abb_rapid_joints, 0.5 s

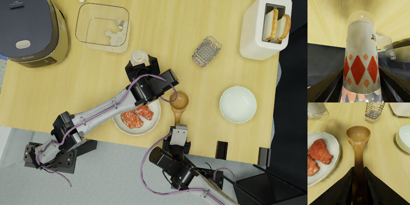R joints 65 55 19 -27 43 51, 185 -191 80, 75 1 -66, 4 -100 3, 22. L joints -52 136 126 -62 -52 110, 421 -11 165, 74 34 -59, -43 90 -3, 65. Camera 186 -96 1052, 10 1 -100, 15 -99 0
T_ROB_R: MoveAbsJ [64.8,55.0,19.0,-27.3,42.6,51.0], vmax, fine, tool0;
T_ROB_R: g_MoveTo 21.5;
T_ROB_L: MoveAbsJ [-51.8,135.9,125.8,-62.3,-51.8,109.9], vmax, fine, tool0;
T_ROB_L: g_MoveTo 64.9;

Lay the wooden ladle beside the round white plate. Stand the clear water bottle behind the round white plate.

T_ROB_R: MoveAbsJ [66.5,57.0,17.7,-26.1,45.2,54.8], vmax, fine, tool0;
T_ROB_R: g_MoveTo 0.0;
T_ROB_L: MoveAbsJ [-51.8,137.6,126.0,-61.5,-50.8,110.5], vmax, fine, tool0;
T_ROB_L: g_MoveTo 23.7;
